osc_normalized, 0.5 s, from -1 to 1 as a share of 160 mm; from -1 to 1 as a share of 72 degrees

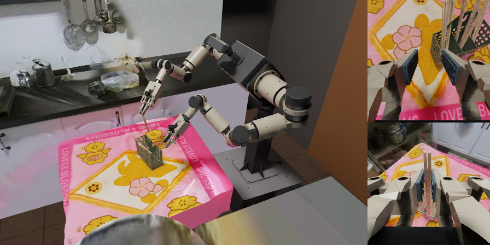R 623 -43 320, 63 49 -59, 61 -79 -1, 10. L 542 122 199, 59 -10 -80, -11 -99 5, 35. Camera 851 1239 1125, -29 -77 -56, -94 35 0

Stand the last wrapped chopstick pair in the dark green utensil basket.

[0.081, -0.032, 0.002, 0.029, 0.001, -0.040, 0.83, 0.000, 0.000, 0.000, 0.000, 0.000, 0.000, 0.05]
